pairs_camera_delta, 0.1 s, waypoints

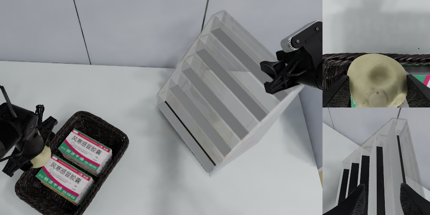R 243 -100 638, -40 -31 86, 83 -52 20, 40. L -325 120 766, -19 42 89, 49 -74 46, 59. Camera 897, 4 -50 -86

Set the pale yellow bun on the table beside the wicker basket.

R: position x=-1 y=+0 z=+1 rotation rx=-0.1 ry=+0.0 rz=+0.0 grip=-1 | L: position x=-20 y=-19 z=+13 rotation rx=+0.3 ry=+0.5 rz=+0.4 grip=-2
